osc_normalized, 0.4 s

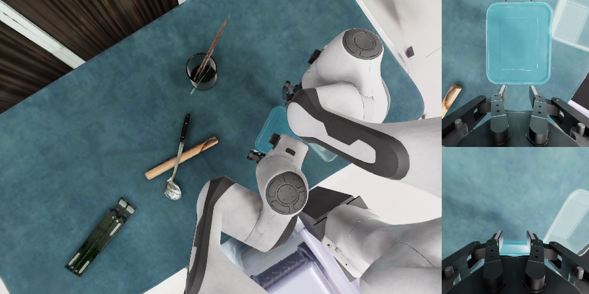R 395 -293 98, -9 15 -98, -87 -49 0, 40. L 309 -145 100, 9 -15 -98, -87 -49 0, 40. Camera 384 -35 900, 4 -2 -100, -54 -84 0

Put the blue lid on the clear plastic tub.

[-0.202, -0.285, 0.027, 0.000, -0.001, -0.163, 0.05, -0.111, -0.245, 0.024, 0.001, 0.002, -0.163, 0.07]
